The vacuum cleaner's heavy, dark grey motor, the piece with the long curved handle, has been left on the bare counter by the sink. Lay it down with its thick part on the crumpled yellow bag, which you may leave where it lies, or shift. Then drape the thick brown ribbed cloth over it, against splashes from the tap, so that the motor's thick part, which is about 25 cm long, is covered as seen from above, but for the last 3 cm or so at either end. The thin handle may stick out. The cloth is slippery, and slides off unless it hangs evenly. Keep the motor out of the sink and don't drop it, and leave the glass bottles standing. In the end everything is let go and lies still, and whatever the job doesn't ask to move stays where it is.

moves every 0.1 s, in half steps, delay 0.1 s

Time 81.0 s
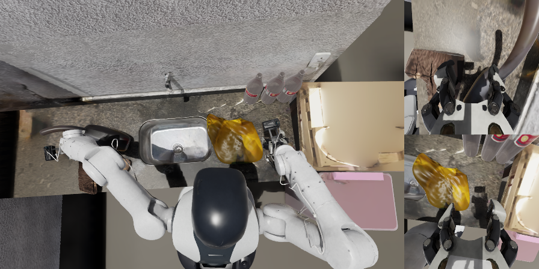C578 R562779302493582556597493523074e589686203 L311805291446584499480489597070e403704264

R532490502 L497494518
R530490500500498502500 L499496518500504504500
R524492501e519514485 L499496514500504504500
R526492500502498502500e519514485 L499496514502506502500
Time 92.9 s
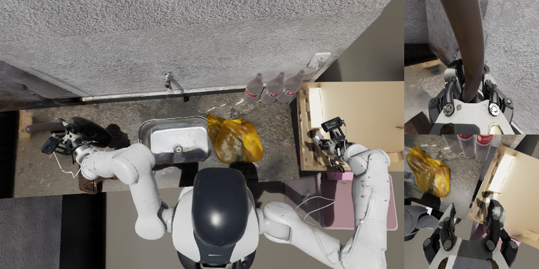C578 R612766299474580554592504538074e605701191 L329742313432493573570464562034e431693264

L498498498500506492490e482478475
L498498496499508490490e472468460
L498494492499510486490e463460444
L502492494501516484490e458456428
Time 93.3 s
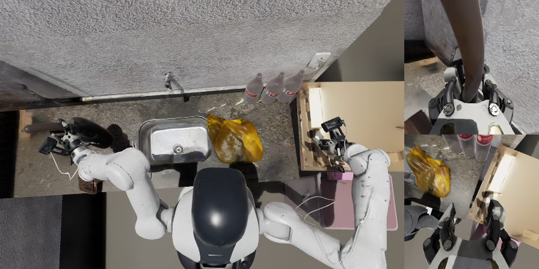C578 R612766299474580554592504538074e605701191 L329742313435497576570460559034e427689259

L508492496501520484490e449456417
L514494495503522482490e444460403
L526496498503526480490e440466391
L538498500505530482490e437478383
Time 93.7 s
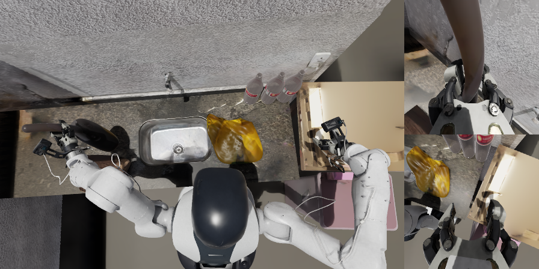C578 R612766299474580554592504538074e605701191 L331742312447505585573453549034e417682242

L550496503507536484490e433492378
L562496506507540486490e431506376
L575494510507542490490e433520378
L585490513510544493490e433534384
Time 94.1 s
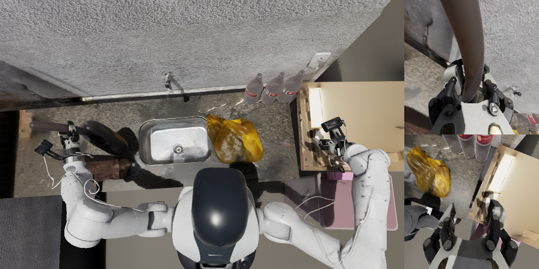C578 R612766299474580554592504538074e605701191 L342743312471508595578444529034e404681219

L593488515512546497490e436548394
L599484514512546501490e438558405
L601480512514544507490e443566417
L601476512515544511490e448570431
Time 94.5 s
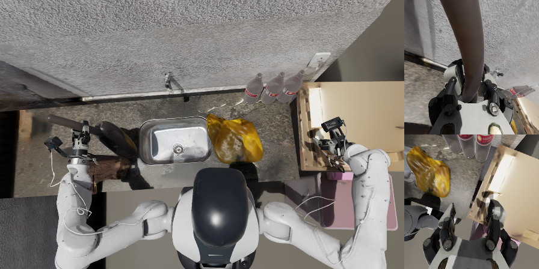C578 R612766299474580554592504538074e605701191 L359742314502503600583444500034e392690199

L595476510515540513490e453570447
L589476509515536515490e457568458
L581476507515532515490e464562470
L571476508515526515490e471554480
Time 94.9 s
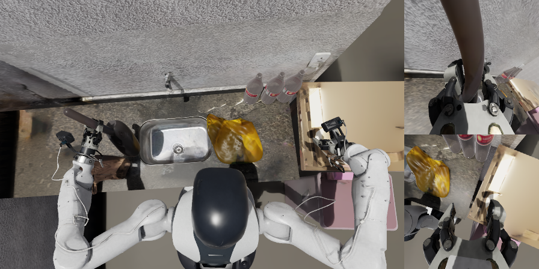C578 R612766299474580554592504538074e605701191 L376740315528497596585454474034e383703189

L558478507513520513490e477544485
L546480503509516512490e483534491
L532486502506512508490e490520495
L518488503504506504490e494510500
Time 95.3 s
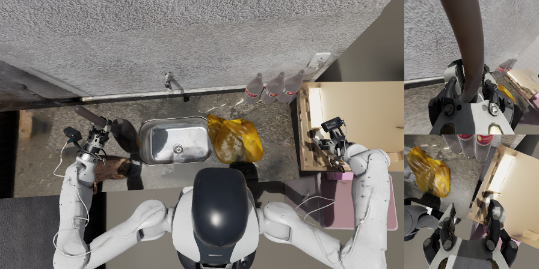C578 R612766299474580554592504538074e605701191 L385738315539494592584463462034e379710186

L514490503
L514492503
L514492503
L514492501
L514492501
L512494501
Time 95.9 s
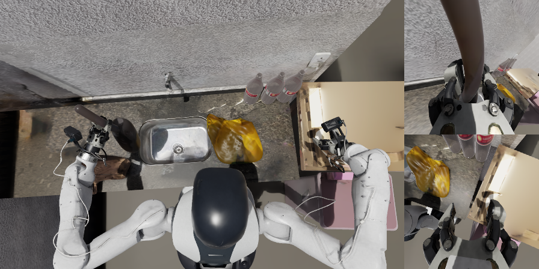C578 R612766299474580554592504538074e605701191 L386737316540493591584463460034e378711186

L508496502
L504498500
hold
hold
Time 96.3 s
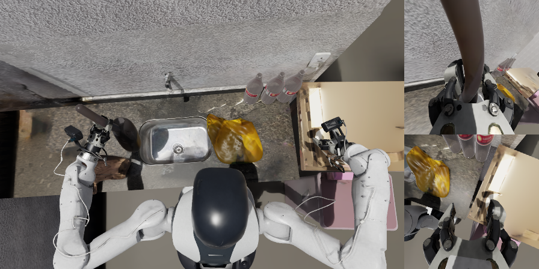C578 R612766299474580554592504538074e605701191 L387737316541493591584464459034e378712187

L506502502e496504502
L521510509500506496490e486518509
L541522520499512490490e473536520
L566532528499516484490e462554530
L592534535499522482490e456566543
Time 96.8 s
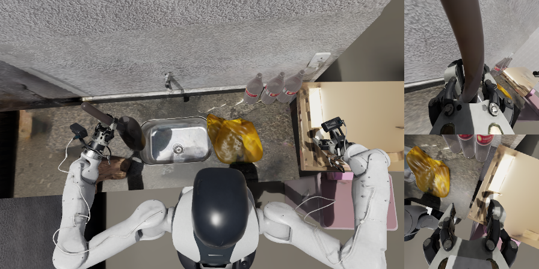C578 R612766299474580554592504538074e605701191 L393739318545492589580461455034e374717189

L626530535501530482490e455576559
L654522533501536484490e458582575
L680512525501542484490e465582592
L705500512501548488490e476578608
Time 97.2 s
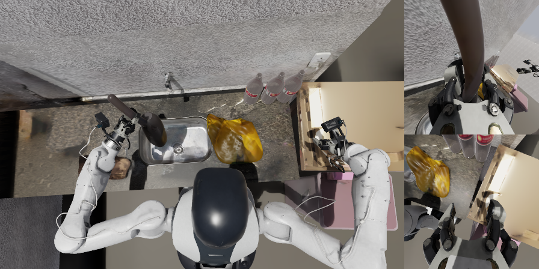C578 R612766299474580554592504538074e605701191 L418745326561486578565453441034e366731202

L720490493504550492490e489568621
L725480471506552498490e503552626
L725474449506554502490e518538629
L714476429508552506490e529524626
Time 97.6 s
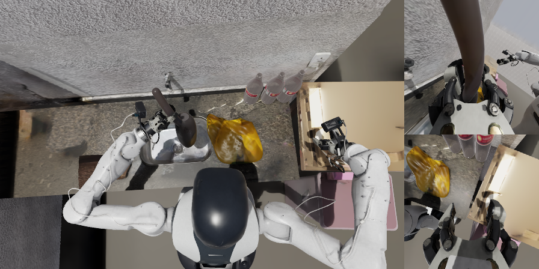C578 R612766299474580554592504538074e605701191 L461744324583483552540452422034e365744225

L695480412511550509490e539510618
L671486404511546513490e544498604
L643492405509538514490e545490587
L611498415509530514490e540488570
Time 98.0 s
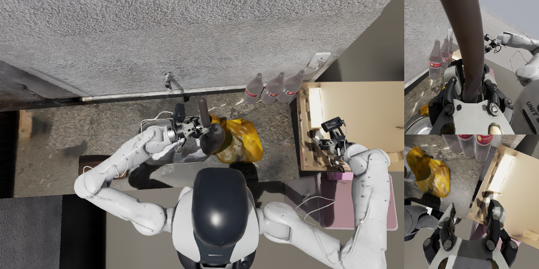C578 R612766299474580554592504538074e605701191 L498741308597487522515459410034e372746247

L580502433507524512490e533488550
L546504459504514506490e522492531
L519502483502506502490e509496512
L504502496
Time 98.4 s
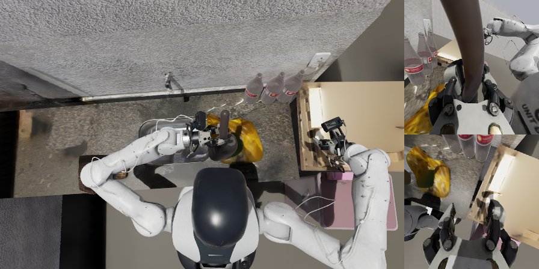C578 R612766299474580554592504538074e605701191 L512741296599493508505464407034e378744257

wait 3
L504504498
L506508500
L506510500
L504510502
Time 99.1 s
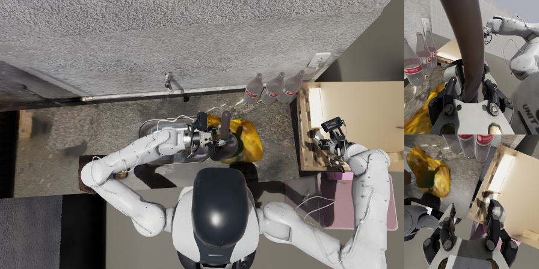C578 R612766299474580554592504538074e605701191 L513741296600493507504465407034e378744258

L506510500
L506508500
L506508500
L506510500
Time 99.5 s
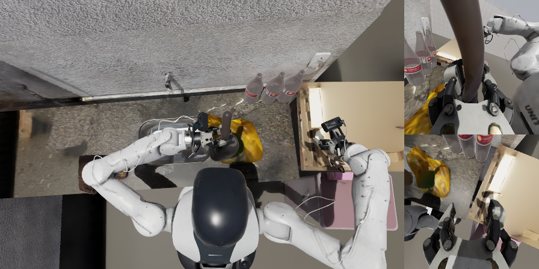C578 R612766299474580554592504538074e605701191 L514743296600493507504465407034e379745258

L506510502
L506510502
L506508500
L506510500
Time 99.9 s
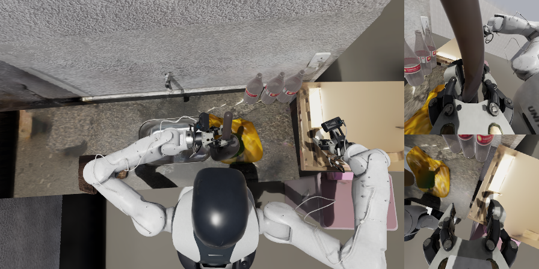C578 R612766299474580554592504538074e605701191 L515744296600493507504465407034e379745259

L506510500
L506510500
L506508500
L506508500
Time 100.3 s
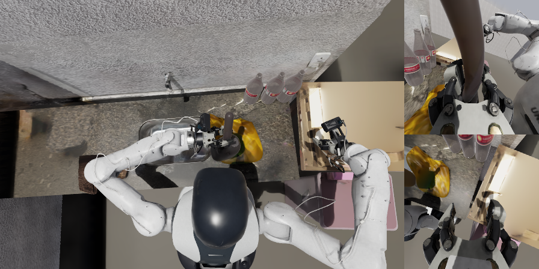C578 R612766299474580554592504538074e605701191 L516746296600493507504465407034e380746260

L504506500
L502508500
L502510500
L502512500
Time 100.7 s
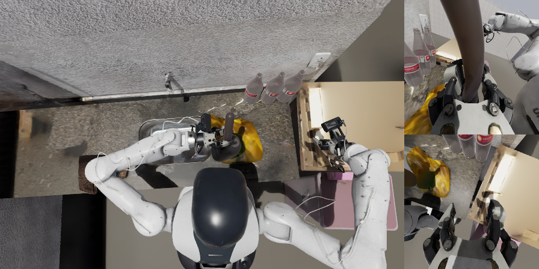C578 R612766299474580554592504538074e605701191 L517747296600493507504465407034e380746260

L500510500
L500510500
L500510500
L500512498
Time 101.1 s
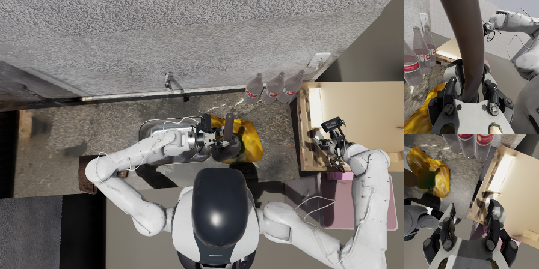C578 R612766299474580554592504538074e605701191 L517748296599493508505465407034e380747261

L502510498
L502510498
L502510498
L500510498
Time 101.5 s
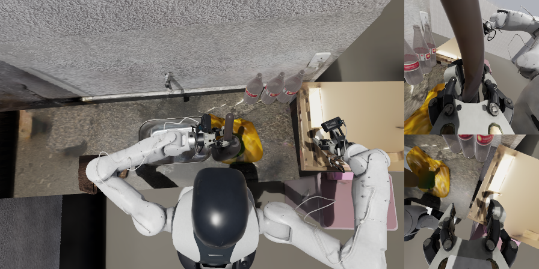C578 R612766299474580554592504538074e605701191 L517750296599493508505465407034e381748261

L500510496
L500510498
L502512498
L502510498
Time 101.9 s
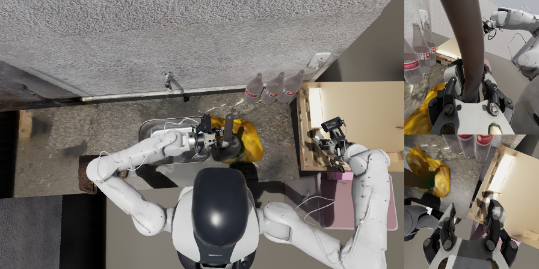C578 R612766299474580554592504538074e605701191 L517752296599493508505465407034e381748261

L502510498
L500500500
hold
hold
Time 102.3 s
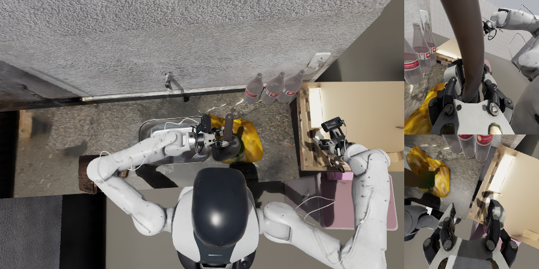C578 R612766299474580554592504538074e605701191 L517752296599493508505464407034e381749261

hold
hold
L512504501500500502490
L522506505498498504490
L529508508496498504490
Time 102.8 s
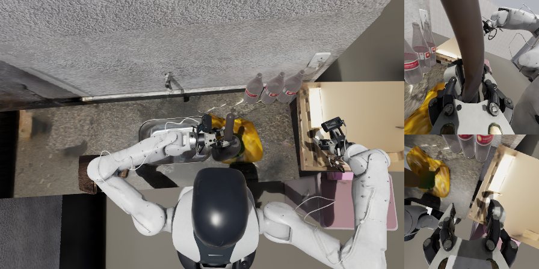C578 R612766299474580554592504538074e605701191 L518752297599494508505464407034e382749262

L529508508494498504490
L529508510494498504490
L529508508496498504490
L530508506496498504490
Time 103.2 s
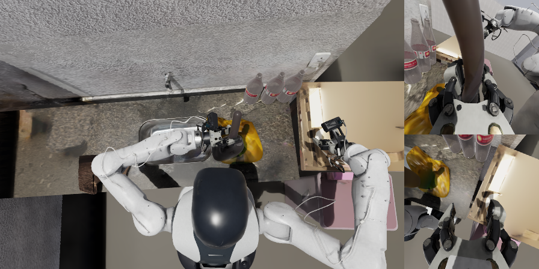C578 R612766299474580554592504538074e605701191 L524753299599497510508461408034e386748266

L524508507496498504490
L524510507496498504490
L526512506496498506490
L528514506496498506490
